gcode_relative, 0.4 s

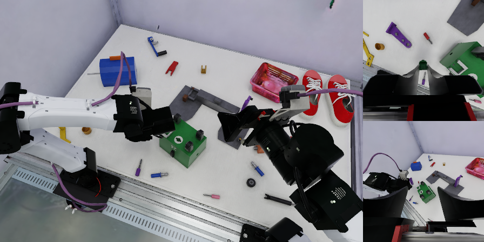R 192 -89 323, 74 67 -8, 59 -71 -38, 88. L 176 192 98, 56 31 -76, 35 -93 -12, 21. Camera -153 -67 800, 50 17 -85, 33 -94 1

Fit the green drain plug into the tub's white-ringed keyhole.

T2 G91 G1 X-20.8 Y-14.7 Z43.5 A-1.6 B11.8 C-9.8 S0.0
